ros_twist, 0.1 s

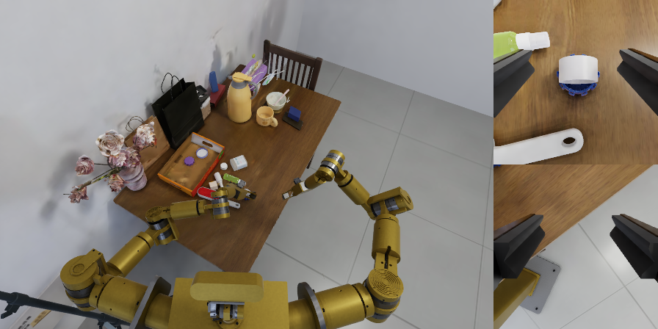R 496 -245 135, 25 18 -95, 42 -91 -6, 64. L 557 -30 66, 50 -28 -82, -49 -87 0, 78. Camera -124 -40 1334, 55 1 -83, 3 -100 1

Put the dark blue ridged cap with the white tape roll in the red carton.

right_twist: {linear: {x: 0.000, y: 0.000, z: 0.000}, angular: {x: 0.00, y: 0.00, z: 0.00}}
right_gripper: {position: 0.064}
left_twist: {linear: {x: 0.005, y: 0.000, z: -0.037}, angular: {x: 0.00, y: 0.00, z: 0.00}}
left_gripper: {position: 0.080}
